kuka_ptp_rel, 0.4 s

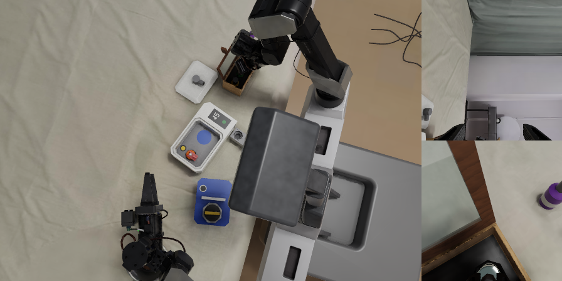R joints -9 108 -12 -43 -9 35, 245 -400 58, 27 -24 -93, -68 -73 -1, 12. L joints -18 111 -42 -79 -52 -80, 393 73 289, 33 -94 0, 0 0 100, 47. Camera 235 71 1062, 5 -17 -98, -96 -28 0

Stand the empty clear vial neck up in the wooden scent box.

R: PTP_REL {A1 0.03, A2 -0.03, A3 0.47, A4 -0.87, A5 -0.06, A6 0.04}
R: GRIP(23.3)
L: GRIP(48.1)
